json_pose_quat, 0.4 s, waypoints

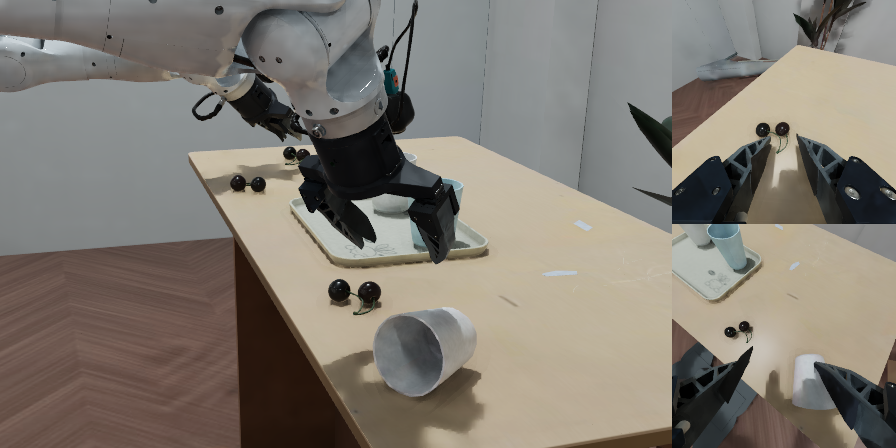R 497 -392 113, 41 28 -87, 59 -81 1, 80. L 558 425 58, 64 38 -67, 52 -86 0, 32. Camera 226 -1165 387, 25 92 -30, 97 -26 0
{"right": {"position": [0.497, -0.392, 0.113], "rotation": [0.073, -0.919, -0.301, -0.245], "gripper": 0.080}, "left": {"position": [0.558, 0.425, 0.058], "rotation": [0.108, -0.880, -0.245, -0.391], "gripper": 0.032}}

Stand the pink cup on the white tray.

{"right": {"position": [0.478, -0.479, 0.109], "rotation": [0.073, -0.918, -0.316, -0.226]}, "left": {"position": [0.558, 0.424, 0.058]}}
